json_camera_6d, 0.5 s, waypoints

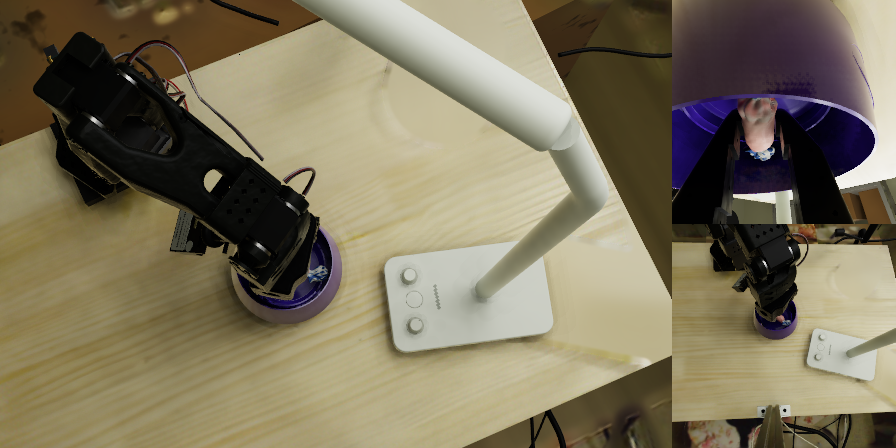R -40 28 833, 1 20 98, 23 -95 19, 13. Camera 850, 0 -19 -98
{"arm": {"position": [-0.040, 0.028, 0.833], "rotation": [-0.973, -0.225, 0.059, 0.232, -0.953, 0.194], "gripper": 0.013}}

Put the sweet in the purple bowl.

{"arm": {"position": [-0.041, 0.030, 0.838], "rotation": [-0.973, -0.225, 0.059, 0.232, -0.953, 0.194], "gripper": 0.023}}
